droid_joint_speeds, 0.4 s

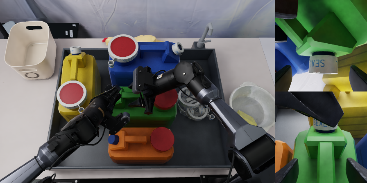R joints 28 102 -85 46 63 -77, 300 25 249, 1 71 -71, 100 -2 -1, 62. L joints -46 74 -58 32 44 75, 292 107 260, 70 -18 -69, -42 67 -61, 75. Camera 2 23 920, 42 -2 -91, -2 -100 1

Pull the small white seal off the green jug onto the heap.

[0.03, 0.03, 0.01, 0.01, -0.04, -0.02, 0.38, 0.05, 0.06, 0.03, 0.02, -0.11, -0.04, 0.24]
